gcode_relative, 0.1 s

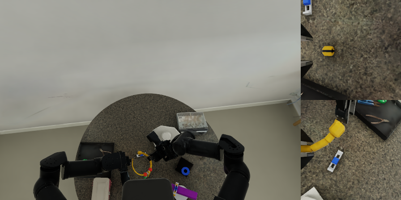R 358 -23 104, 2 51 -86, 65 -66 -37, 12. L 340 133 63, 18 4 -98, -20 98 0, 34. Camera 48 -6 1388, 48 -3 -88, -4 -100 1

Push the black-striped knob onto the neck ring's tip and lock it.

T1 G91 G1 X0.0 Y-0.3 Z0.5 A0.0 B0.0 C0.0 S0.0
T2 G91 G1 X0.0 Y0.0 Z0.0 A0.0 B0.0 C0.0 S34.3
